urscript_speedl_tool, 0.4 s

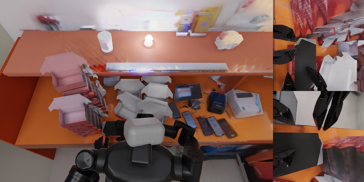R -127 1239 371, -61 79 -1, -1 0 100, 70. L -214 1217 337, -2 56 83, 100 0 2, 18. Camera 1321, 2 85 52, 100 -2 0

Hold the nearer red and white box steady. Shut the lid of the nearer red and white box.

speedl(in_tool([-0.011, 0.001, 0.015, 0.00, 0.00, 0.00]), a=5) # right
rq_move(63) # right
speedl(in_tool([0.002, 0.002, -0.001, 0.00, 0.00, 0.00]), a=5) # left
rq_move(202) # left
